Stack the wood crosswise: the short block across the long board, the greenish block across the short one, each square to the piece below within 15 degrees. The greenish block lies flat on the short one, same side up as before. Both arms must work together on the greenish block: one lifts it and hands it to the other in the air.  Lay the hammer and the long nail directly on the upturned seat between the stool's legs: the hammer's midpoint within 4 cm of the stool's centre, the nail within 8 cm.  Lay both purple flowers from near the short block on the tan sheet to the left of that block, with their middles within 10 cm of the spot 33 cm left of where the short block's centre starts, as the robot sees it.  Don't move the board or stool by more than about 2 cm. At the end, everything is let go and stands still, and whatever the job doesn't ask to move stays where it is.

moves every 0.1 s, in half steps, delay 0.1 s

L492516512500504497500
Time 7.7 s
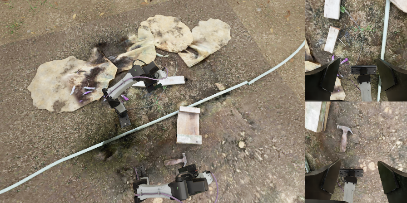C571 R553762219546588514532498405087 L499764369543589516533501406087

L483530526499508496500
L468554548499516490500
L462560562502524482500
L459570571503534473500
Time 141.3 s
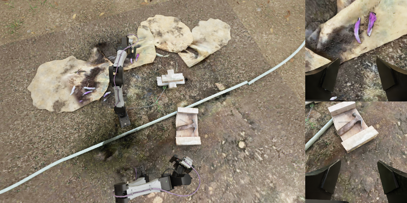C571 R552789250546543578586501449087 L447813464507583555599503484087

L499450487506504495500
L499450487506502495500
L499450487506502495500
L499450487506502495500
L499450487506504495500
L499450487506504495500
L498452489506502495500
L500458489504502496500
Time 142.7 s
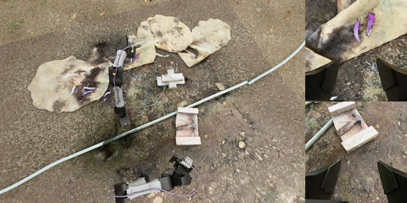C571 R552789250546543578586501449087 L447811463508582556599502484087

L499478493
L499496496
L502508496
L500510497
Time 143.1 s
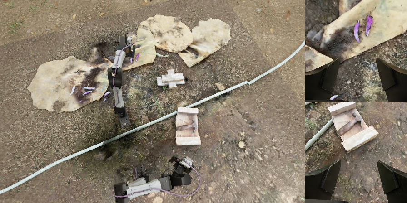C571 R552789250546543578586501449087 L447806463509580559599501483087

L500508497
L501508499
L501508499
L500508500
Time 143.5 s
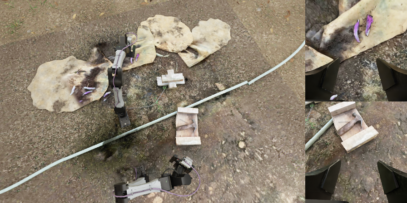C571 R552789250546543578586501449087 L447806462509581558599501483087

L500508500
L500508500
L500508500
L500508500
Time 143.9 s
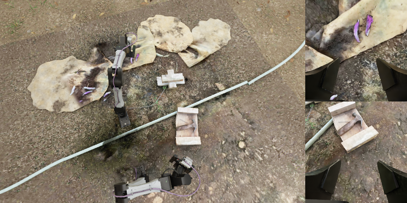C571 R552789250546543578586501449087 L447806462509581558599501483087

L500508500
L500508500
L500508500
L500506500
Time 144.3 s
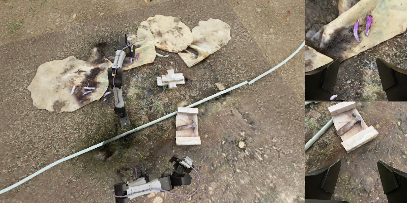C571 R552789250546543578586501449087 L447806462509581558599501483087

L500506500
done
